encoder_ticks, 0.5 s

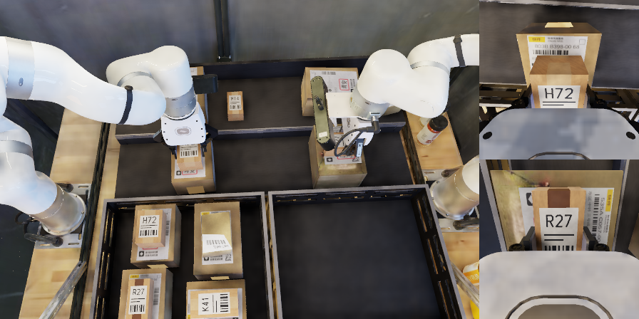R joints 152 23 -172 32 2 54 -19, 106 -224 174, 0 0 -100, 100 -3 0, 48. L joints 18 -12 2 41 -12 54 -65, 101 174 164, -17 0 -98, 5 -100 0, 60. Camera -321 50 988, 43 0 -90, -4 -100 -2
3780,2315,94,2410,2075,2666,1834,48,2256,1917,2071,2516,1912,2667,1312,60

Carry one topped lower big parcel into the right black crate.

3780,2321,93,2406,2076,2668,1833,69,2256,1893,2071,2539,1927,2705,1308,82
